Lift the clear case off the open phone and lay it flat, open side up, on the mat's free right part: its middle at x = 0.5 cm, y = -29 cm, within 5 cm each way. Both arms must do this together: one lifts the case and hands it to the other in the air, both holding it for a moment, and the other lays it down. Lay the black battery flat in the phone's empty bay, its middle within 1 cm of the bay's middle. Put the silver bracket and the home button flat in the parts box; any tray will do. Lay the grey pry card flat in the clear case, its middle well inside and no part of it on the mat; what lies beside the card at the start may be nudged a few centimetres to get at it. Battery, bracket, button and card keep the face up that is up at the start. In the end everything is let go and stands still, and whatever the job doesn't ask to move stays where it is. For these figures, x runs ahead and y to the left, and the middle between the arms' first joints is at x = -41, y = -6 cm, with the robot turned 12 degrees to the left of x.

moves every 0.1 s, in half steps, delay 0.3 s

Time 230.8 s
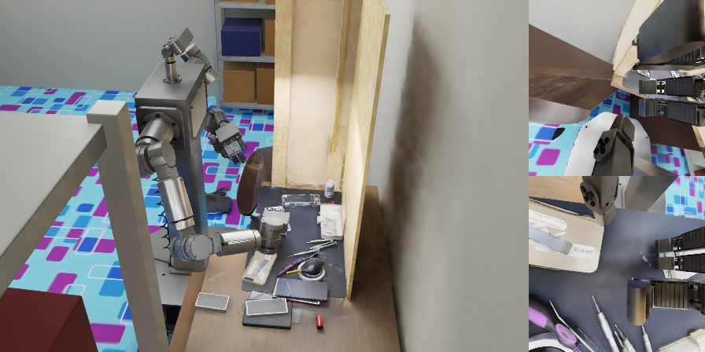C534 R505821606476597499436483425083e451756522 L472801712522598496563483424021e397761806

R496504482
R496504477
R495502474
R497502484
R498502486
R497502479
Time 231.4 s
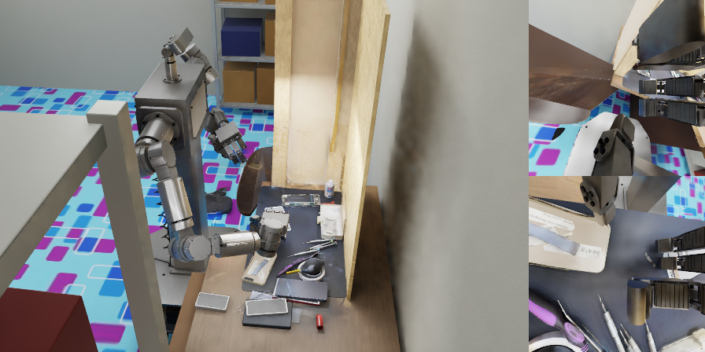C534 R504821603476597499436484425085e450756521 L472801712522598496563483424021e397761806

R496502482
R494502487500504500500
R493502485500508500500
R490502491500514500500
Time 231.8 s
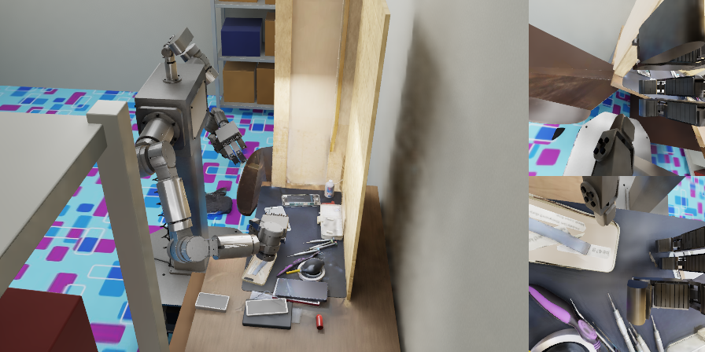C534 R504821599476597499436484425085e449756520 L472801712522598496563483424021e397761806

R487502501500520500500
R488500503500520500500
R487504501500520500500
R491506500500514500500
